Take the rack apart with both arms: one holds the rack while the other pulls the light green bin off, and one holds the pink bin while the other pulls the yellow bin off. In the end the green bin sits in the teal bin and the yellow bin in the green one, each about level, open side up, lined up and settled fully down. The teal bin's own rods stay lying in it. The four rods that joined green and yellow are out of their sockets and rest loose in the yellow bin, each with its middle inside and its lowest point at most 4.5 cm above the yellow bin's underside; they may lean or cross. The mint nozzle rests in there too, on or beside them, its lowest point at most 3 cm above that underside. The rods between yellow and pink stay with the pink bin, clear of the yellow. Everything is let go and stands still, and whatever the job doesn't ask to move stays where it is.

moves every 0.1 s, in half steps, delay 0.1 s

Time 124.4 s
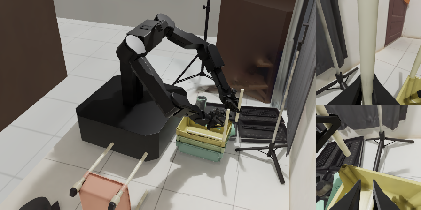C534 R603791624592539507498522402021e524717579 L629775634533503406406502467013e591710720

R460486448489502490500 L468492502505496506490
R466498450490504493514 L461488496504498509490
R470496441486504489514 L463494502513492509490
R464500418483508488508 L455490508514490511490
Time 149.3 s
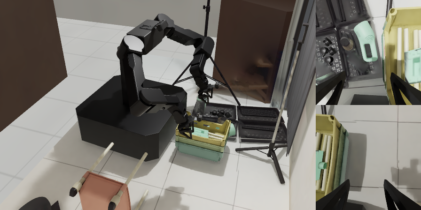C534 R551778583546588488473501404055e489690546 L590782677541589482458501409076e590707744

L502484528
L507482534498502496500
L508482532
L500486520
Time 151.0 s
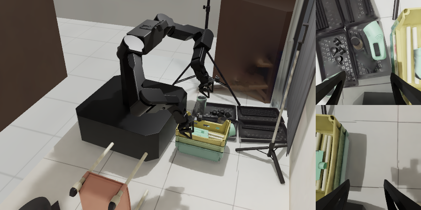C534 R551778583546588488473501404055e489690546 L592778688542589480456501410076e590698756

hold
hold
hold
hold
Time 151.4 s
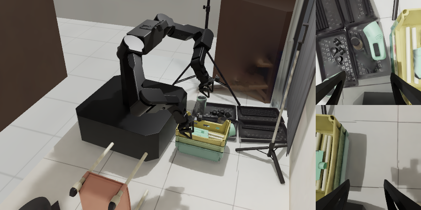C534 R551778583546588488473501404055e489690546 L592778688542589480456501410076e590698756

hold
hold
hold
hold
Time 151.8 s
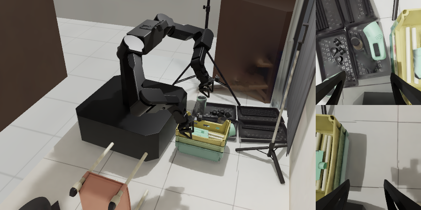C534 R551778583546588488473501404055e489690546 L592778688542589480456501410076e590698756

hold
hold
hold
hold
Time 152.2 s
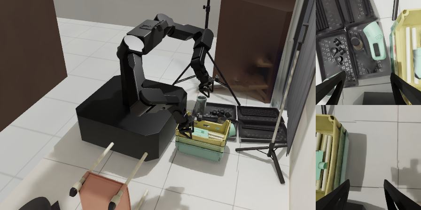C534 R551778583546588488473501404055e489690546 L592778688542589480456501410076e590698756

hold
hold
hold
hold
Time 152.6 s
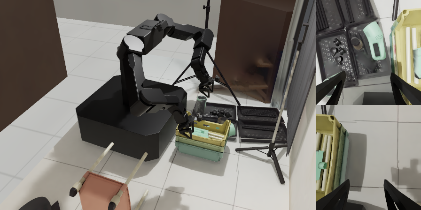C534 R551778583546588488473501404055e489690546 L592778688542589480456501410076e590698756

done
